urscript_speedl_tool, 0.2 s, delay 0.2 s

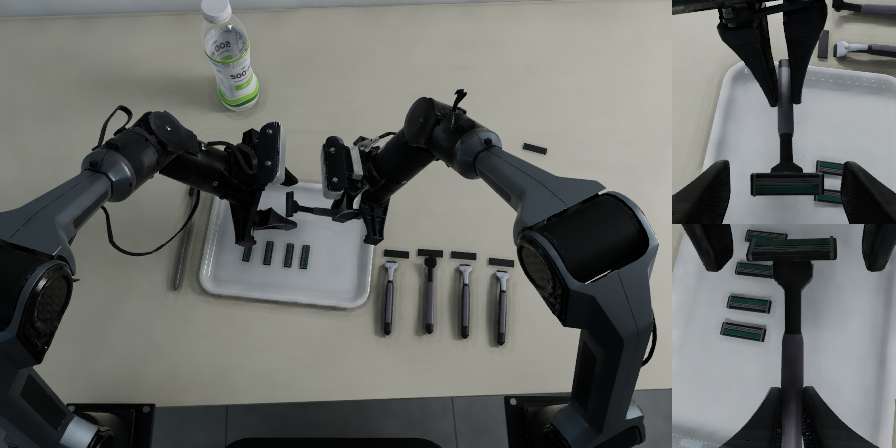R 3 797 324, -52 84 -15, -7 13 99, 12. L -74 759 323, 64 77 -1, 0 0 -100, 63. Camera 863, -1 93 36, 100 1 0

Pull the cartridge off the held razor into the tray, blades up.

speedl(in_tool([0.000, 0.000, 0.000, 0.00, 0.00, 0.00]), a=5) # right
rq_move(255) # right
speedl(in_tool([-0.002, 0.000, -0.002, 0.02, 0.01, -0.02]), a=5) # left
rq_move(235) # left
